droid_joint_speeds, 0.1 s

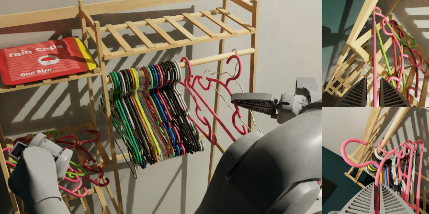R joints -116 -12 29 -142 87 -42 13, 415 -154 245, 82 57 -1, 28 -43 -86, 8. L joints 57 47 4 -94 -110 47 47, 635 332 43, 62 -16 -77, 34 -83 45, 27. Camera -220 573 824, 68 -50 -54, -59 -81 0

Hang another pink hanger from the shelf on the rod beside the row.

[0.87, -0.37, -0.46, 0.55, -0.63, 0.11, -0.09, 1.00, 0.00, 0.00, 0.00, 0.00, 0.00, 0.00, 0.00, 0.76]
